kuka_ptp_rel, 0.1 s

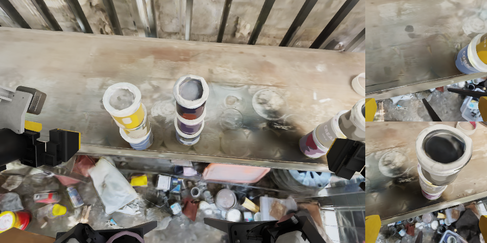R joints -62 36 54 -68 -26 -31, 143 -323 234, 66 -30 -69, -38 -92 4, 94. L joints 37 64 53 -59 35 46, 239 273 165, 56 -28 -78, -30 -95 13, 94. Camera 70 16 571, 41 -4 -91, -5 -100 2

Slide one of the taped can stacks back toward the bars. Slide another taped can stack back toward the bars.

R: PTP_REL {A1 -3.96, A2 -0.86, A3 -3.89, A4 2.48, A5 -3.42, A6 -2.76}
L: PTP_REL {A1 0.98, A2 0.26, A3 -3.65, A4 2.59, A5 2.41, A6 2.49}
